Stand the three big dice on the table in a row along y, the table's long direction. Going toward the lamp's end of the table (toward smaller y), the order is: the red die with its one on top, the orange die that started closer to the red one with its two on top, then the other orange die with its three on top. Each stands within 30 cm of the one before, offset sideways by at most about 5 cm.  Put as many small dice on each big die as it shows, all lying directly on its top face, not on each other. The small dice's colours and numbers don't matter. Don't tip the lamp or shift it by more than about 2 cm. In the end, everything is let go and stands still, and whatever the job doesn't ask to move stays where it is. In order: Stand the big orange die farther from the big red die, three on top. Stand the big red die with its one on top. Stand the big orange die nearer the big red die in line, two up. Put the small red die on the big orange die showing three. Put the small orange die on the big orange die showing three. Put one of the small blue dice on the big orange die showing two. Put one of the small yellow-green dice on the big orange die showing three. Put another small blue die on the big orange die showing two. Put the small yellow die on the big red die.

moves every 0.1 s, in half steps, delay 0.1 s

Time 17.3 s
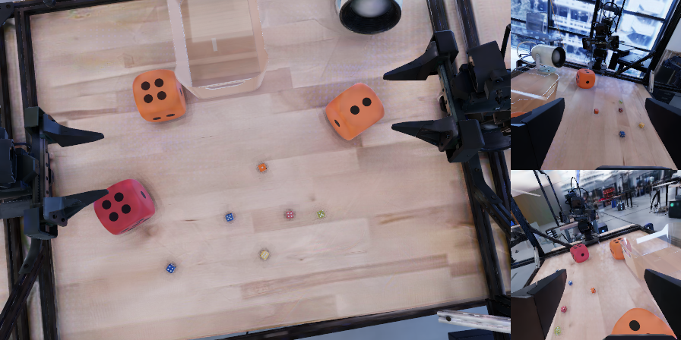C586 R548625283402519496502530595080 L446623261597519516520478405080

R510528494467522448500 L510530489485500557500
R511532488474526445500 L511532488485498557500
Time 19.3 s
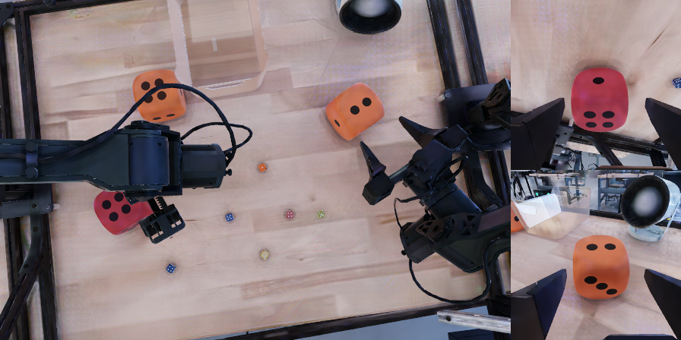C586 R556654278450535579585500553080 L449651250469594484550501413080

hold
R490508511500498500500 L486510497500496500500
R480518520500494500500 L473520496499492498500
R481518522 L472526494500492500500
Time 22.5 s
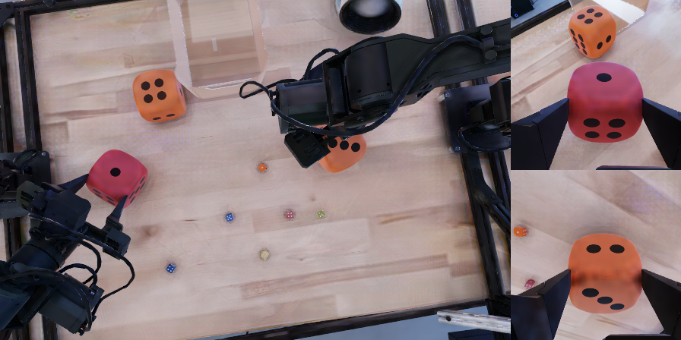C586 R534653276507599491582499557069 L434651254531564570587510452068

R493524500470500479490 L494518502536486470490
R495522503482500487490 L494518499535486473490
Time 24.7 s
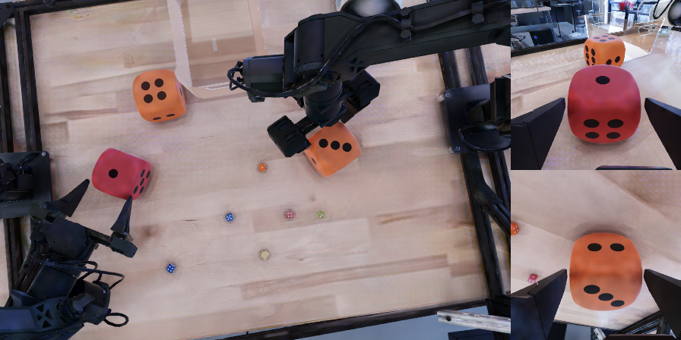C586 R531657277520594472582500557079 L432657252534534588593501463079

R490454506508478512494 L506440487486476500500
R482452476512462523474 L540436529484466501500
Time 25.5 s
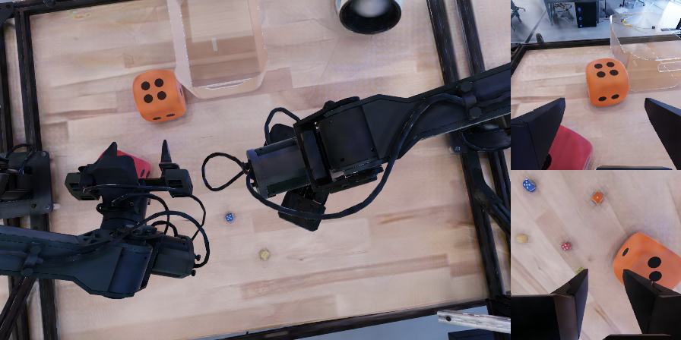C586 R523648255497600493536507593035 L453645274495552585600500506079

R474574412518448531500 L517548553489480502500
R481572448513458527500 L502530522494490502500
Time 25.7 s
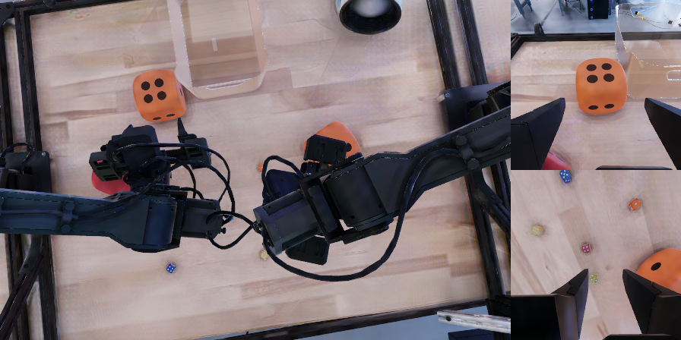C586 R520654245487599498517504598035 L456650281487556582599501515079

R488566474511466521500 L503510508
R494536494506484510500
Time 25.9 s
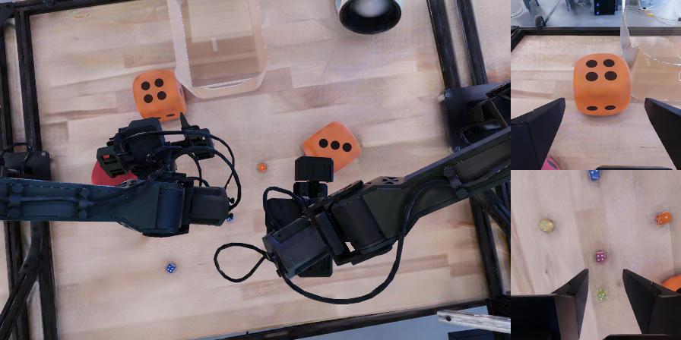C586 R519660241480598499504502600035 L456652284485557581598501518079

R497510499502494503500
hold
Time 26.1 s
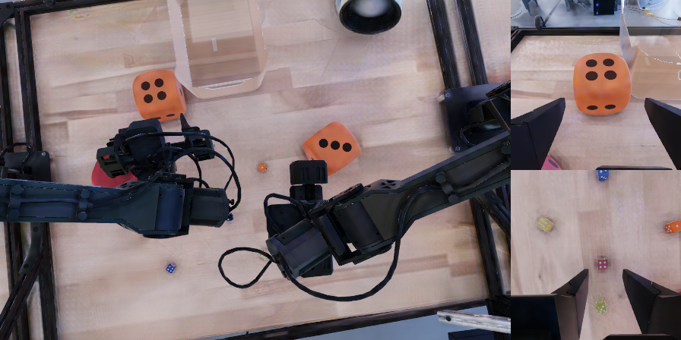C586 R518665240475597500497499600035 L456652283485557581598501518079

hold
hold
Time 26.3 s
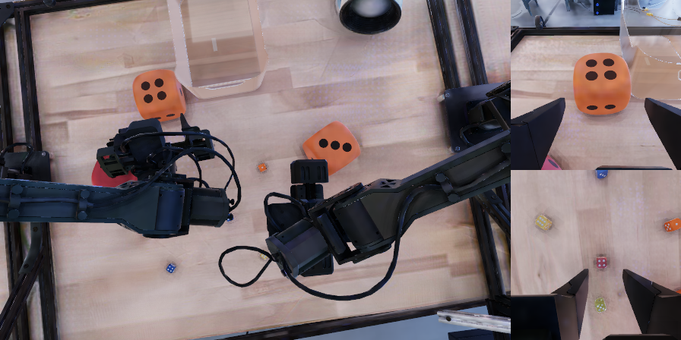C586 R518665240476597500497499600035 L456652283485557581598501518079

hold
L498510515500496500500
L496520531500492500500
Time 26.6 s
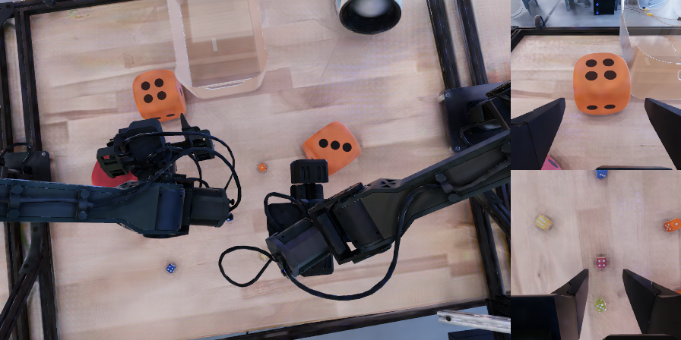C586 R518665240476597500497499600035 L456652284484557580598501518079

R494520499500498500500 L492524536500492500500
R490538495500494500500 L494522528
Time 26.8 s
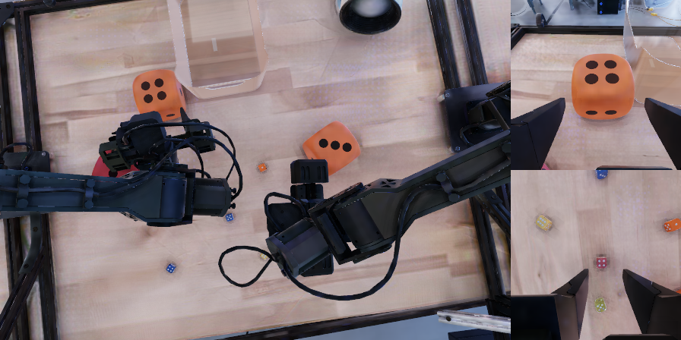C586 R518665240476597500497500600035 L456655287482558580598501521079

R493544497500494500500 L496516519
R496538498 L495512515
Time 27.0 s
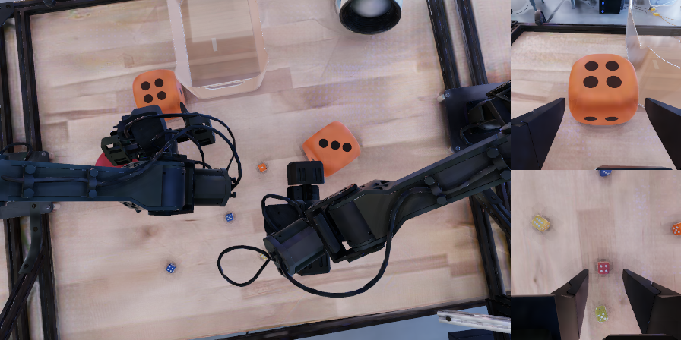C586 R517669240475597499495499600035 L455657289482558579598501522079

R497526499 L496508509
R497520499 L497508507
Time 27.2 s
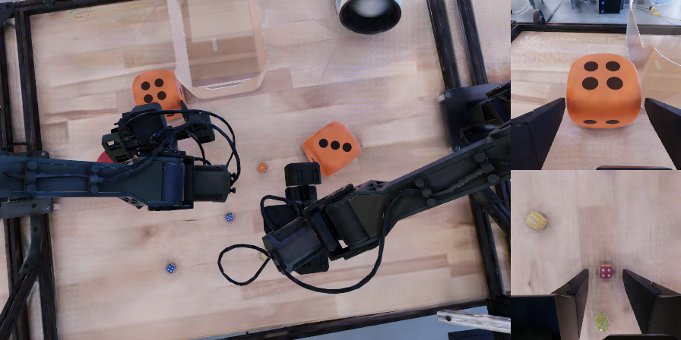C586 R517672240475597499493500600035 L455658291482558579598501522079

R497512499 L499504506
R500512500 L498504504
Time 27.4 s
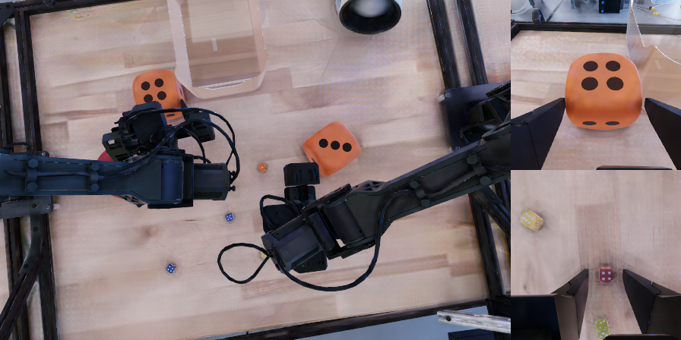C586 R516674240475597499494500600035 L455658291482558579598500522079

R500504500502498499466 L498502501501498502460
R500502500502498499466 L498502501501498502460
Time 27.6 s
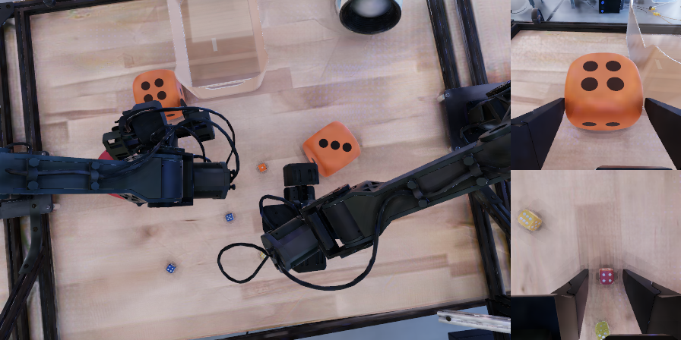C586 R516675240475597499494500600028 L455659291482558579598501522074

R500502500500500500479 L499500503500500500460
R500502500500500500488 L501500502500500500460
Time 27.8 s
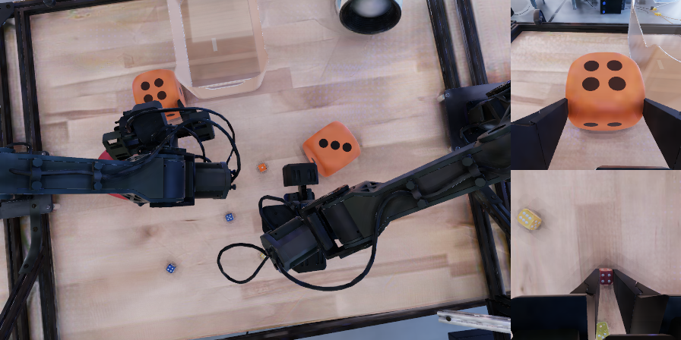C586 R516675240476597499493499600013 L455659291481558579597501523070

R501502502500500500488 L498500501501500502460
R500502500500500500488
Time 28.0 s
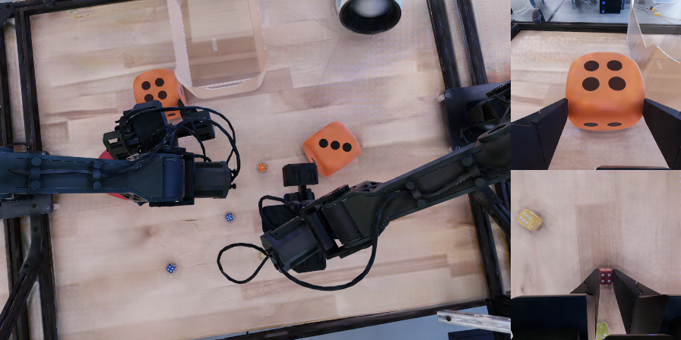C586 R516675240475597499493500600013 L455659292481558579597501523070

R503478501 L494492487
R503450501500498500490 L488484474
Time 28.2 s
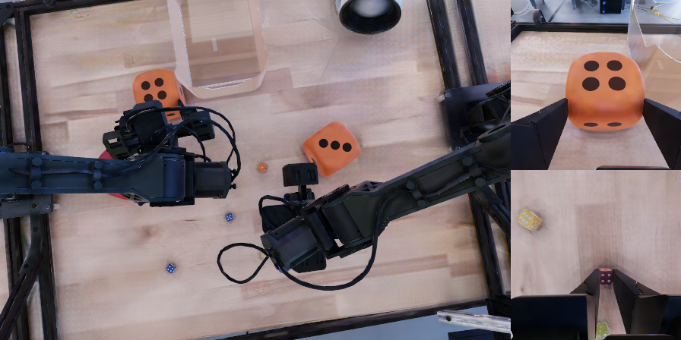C586 R516674240475597499493500600013 L455658291481558579597502523070

R512416523500494500490 L488478474491498496490
R521396544500492500490 L490476480482496490490
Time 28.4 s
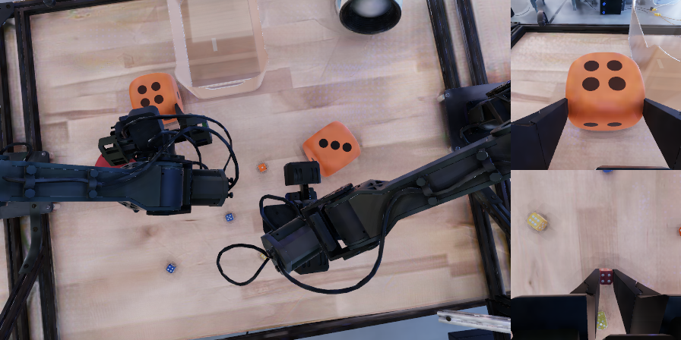C586 R516671240476597499493499600013 L454657289481557580597502522070

R536404574500490500490 L498474482466492484490
R546420594502488499490 L505472482455490479490
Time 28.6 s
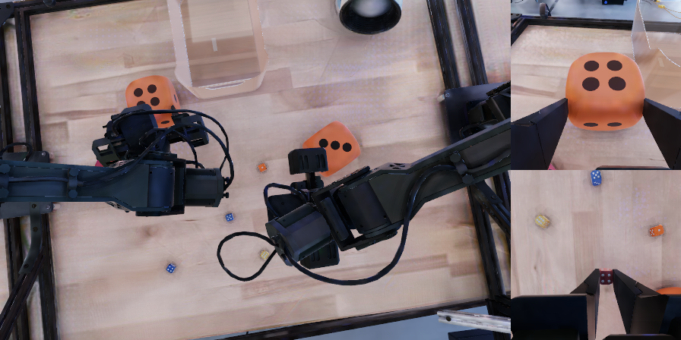C586 R519658246475597498489500599013 L453654287482565574597499525070

R554448610502488499490 L515474476448490474490
R556466616502490499490 L519476471445488473490
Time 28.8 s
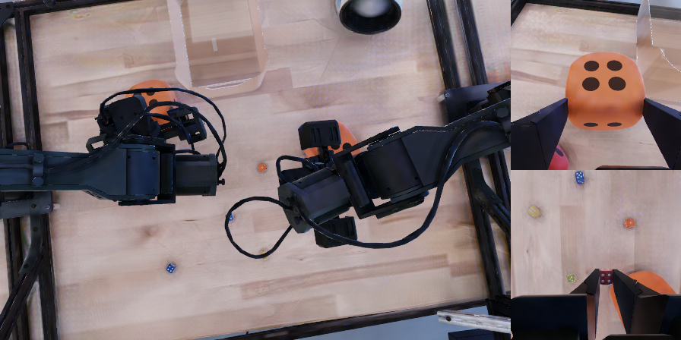C586 R523650256476597497485500599013 L454651285485578561596496529070

R546490594500492500490 L527482464443488475490
R534500568500494500490 L531484463445488473490
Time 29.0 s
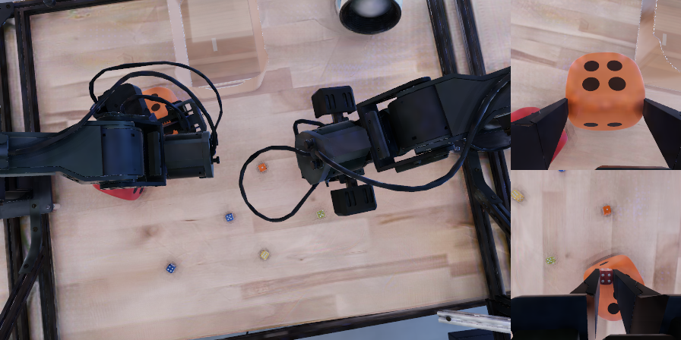C586 R529647267476597496482500598013 L456649282490589544594494535070

R519506533 L535492461445488473490
R506502510 L537496462445488473490
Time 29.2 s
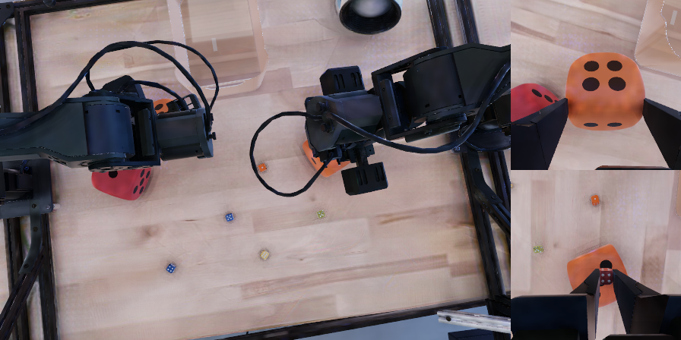C586 R532647273476597495480500598013 L459648278496597526591493540070

L534506464445488473490
L533510467445488473490
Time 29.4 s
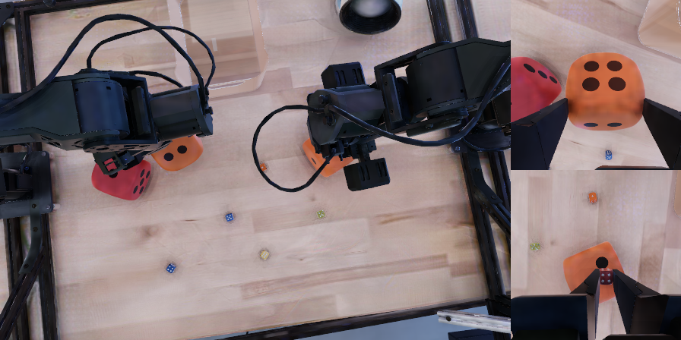C586 R532647273476597495480500598013 L461648275502599511589493545069

L529518472445488473490
L524524478443488475490
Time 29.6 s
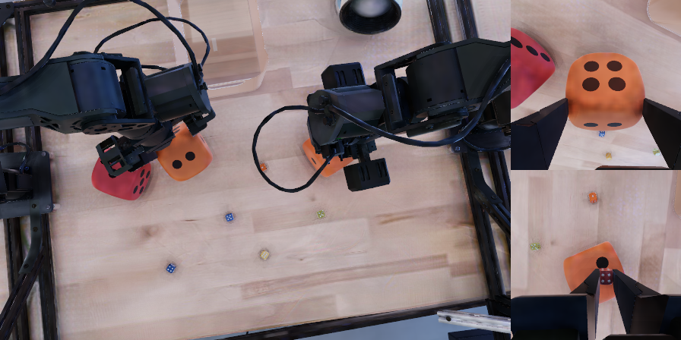C586 R532647273476597495480500598013 L465649271514598488585494552069

L515530486449490476490
L507532493453490478490
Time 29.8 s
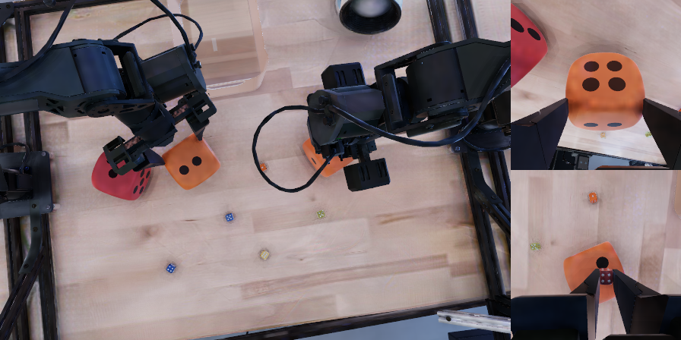C586 R532647273476597495480500598013 L467652269523593470582498556069

L501530497469494484490
L500524500482496490490
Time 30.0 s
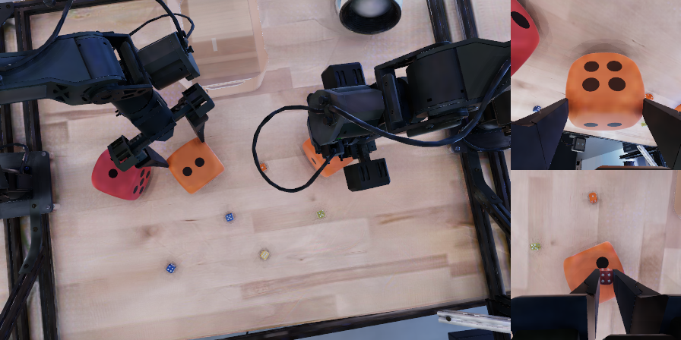C586 R532647273476597495480500598013 L468655268531585458580500560069

L498518501493498497490
L499514503
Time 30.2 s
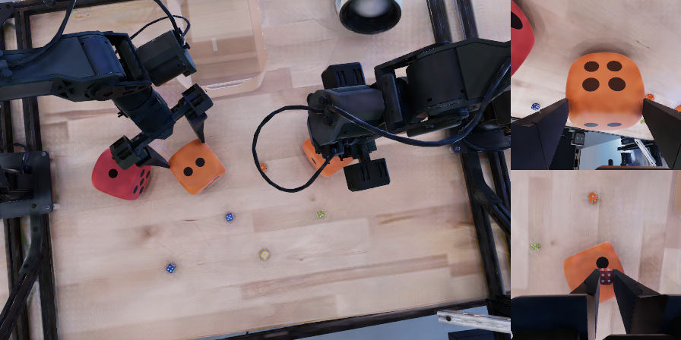C586 R532647273476597495480500598013 L468657269533583455580501560069

L500508500
L499504498
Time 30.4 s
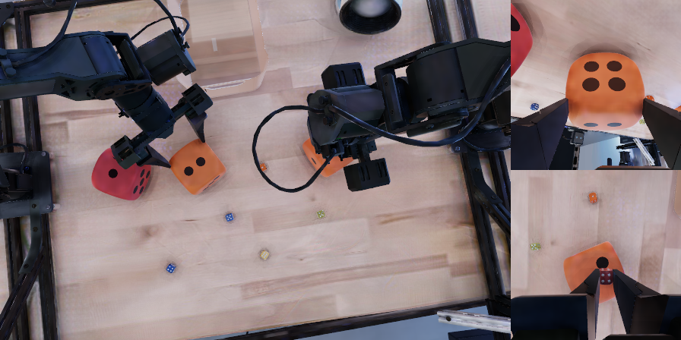C586 R532647273476597495480500598013 L468658269534582454579501561069

hold
hold
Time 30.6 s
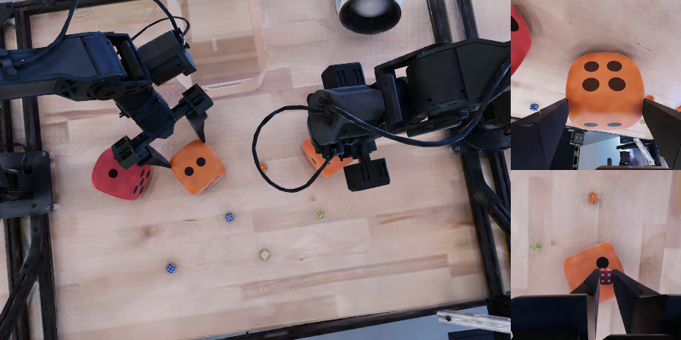C586 R532647273476597495480500598013 L468658269534582454579501561069

R497516499
R497532495
R497534495
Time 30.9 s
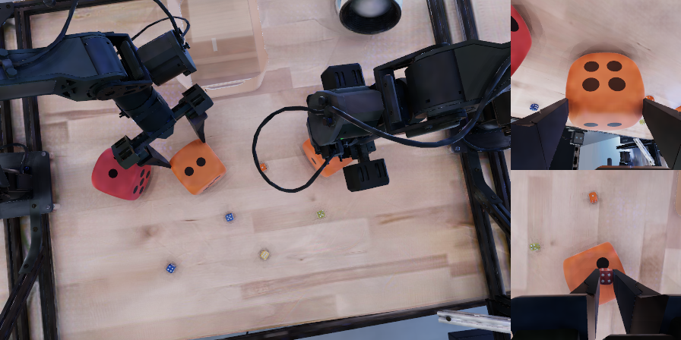C586 R532649273476597495480500598013 L468658269534582454579501561069

R496524498
R498516501
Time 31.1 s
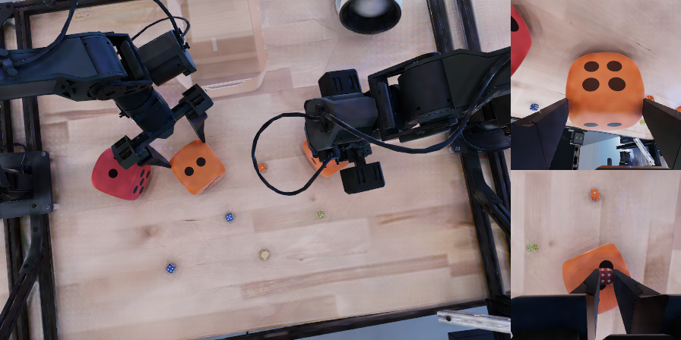C586 R532652272476597495480500598013 L468658269534582454579501561069

R500512500
R500506500500500500514 L499500498500500500514
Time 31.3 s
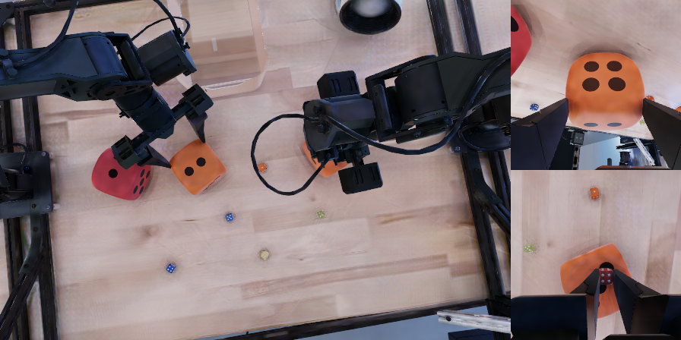C586 R532654272476597495480500598013 L468658269534582454579501561069

R500504500500500500510 L498502501500500500511
R500500500500500500507 L500500500500500500510
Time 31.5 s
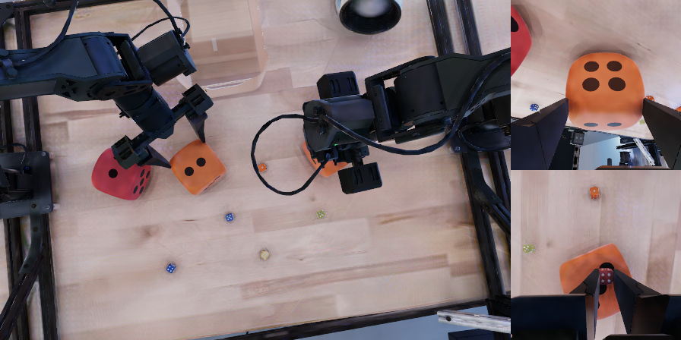C586 R532654272476597495480500598018 L468658269534582454579501561073

hold
hold
